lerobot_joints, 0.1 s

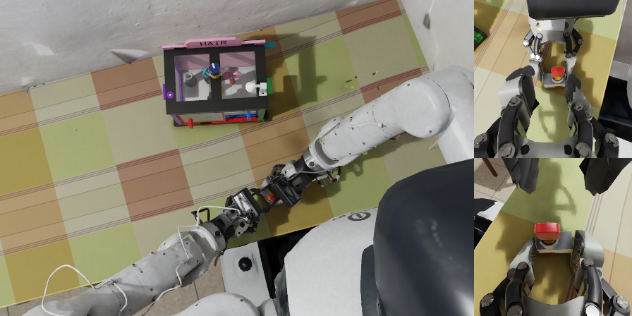R joints 3 -99 -75 -86 -15 -4 -41, 190 95 24, -35 79 -51, 91 41 0, 45. L joints 41 -15 23 -120 58 5 17, 183 127 93, 32 -81 -49, -93 -37 1, 36. Camera 209 171 1185, 8 -1 -100, -25 -97 -1
{"right_j1.pos": 3.0, "right_j2.pos": -99.1, "right_j3.pos": -75.5, "right_j4.pos": -85.7, "right_j5.pos": -14.8, "right_j6.pos": -4.2, "right_j7.pos": -41.4, "right_grip.pos": 38, "left_j1.pos": 40.7, "left_j2.pos": -14.7, "left_j3.pos": 22.6, "left_j4.pos": -120.5, "left_j5.pos": 58.4, "left_j6.pos": 5.0, "left_j7.pos": 17.2, "left_grip.pos": 30}

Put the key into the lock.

{"right_j1.pos": 2.8, "right_j2.pos": -98.8, "right_j3.pos": -75.3, "right_j4.pos": -85.5, "right_j5.pos": -14.9, "right_j6.pos": -4.3, "right_j7.pos": -41.2, "right_grip.pos": 0, "left_j1.pos": 40.6, "left_j2.pos": -13.7, "left_j3.pos": 22.7, "left_j4.pos": -123.6, "left_j5.pos": 58.1, "left_j6.pos": 6.6, "left_j7.pos": 12.1, "left_grip.pos": 31}
